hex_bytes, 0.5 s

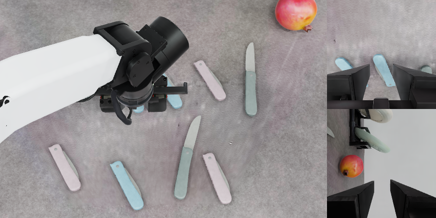R 299 584 346, -34 1 94, 0 -100 1, 24. L -38 685 321, -2 97 22, -100 -2 -4, 35. Camera 723, 2 91 41, 100 -2 0

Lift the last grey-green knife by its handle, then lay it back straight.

800800800800800800B817B8A788497C989E7099E5
